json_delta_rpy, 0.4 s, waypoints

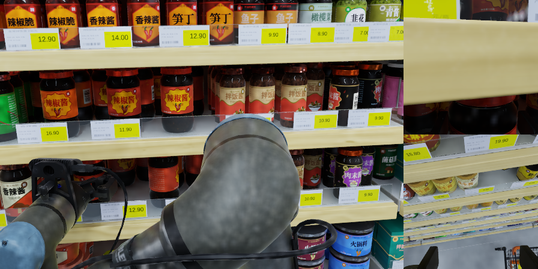R 371 -458 -124, 49 1 -87, -1 -100 -2, 88. L 424 775 -87, 100 -10 2, -10 -100 0, 76. Camera -376 527 236, 96 2 -29, 2 -100 -1

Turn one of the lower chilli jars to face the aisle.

{"left": {"position": {"x": -0.4, "y": 0.2, "z": -0.3}, "rotation": {"roll": 0.0, "pitch": 0.0, "yaw": -16.0}, "grip": 0.85}}
